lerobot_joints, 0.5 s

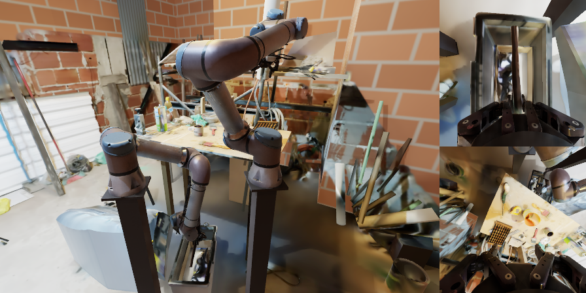R joints 44 -126 110 -94 -69 -40, 376 -364 1341, 48 1 -88, 2 100 3, 87. L joints 28 27 79 -195 -90 -50, 291 47 252, 0 1 -100, 19 98 1, 27. Camera -806 -23 1443, 92 -9 -39, -10 -100 -1
{"right_j1.pos": 44.5, "right_j2.pos": -126.3, "right_j3.pos": 110.2, "right_j4.pos": -93.8, "right_j5.pos": -69.4, "right_j6.pos": -39.9, "right_grip.pos": 99, "left_j1.pos": 28.1, "left_j2.pos": 27.3, "left_j3.pos": 79.1, "left_j4.pos": -195.3, "left_j5.pos": -90.1, "left_j6.pos": -50.5, "left_grip.pos": 31}

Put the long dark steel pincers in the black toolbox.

{"right_j1.pos": 44.5, "right_j2.pos": -126.3, "right_j3.pos": 110.2, "right_j4.pos": -93.8, "right_j5.pos": -69.4, "right_j6.pos": -39.9, "right_grip.pos": 99, "left_j1.pos": 28.1, "left_j2.pos": 28.9, "left_j3.pos": 76.4, "left_j4.pos": -194.4, "left_j5.pos": -90.1, "left_j6.pos": -50.6, "left_grip.pos": 0}
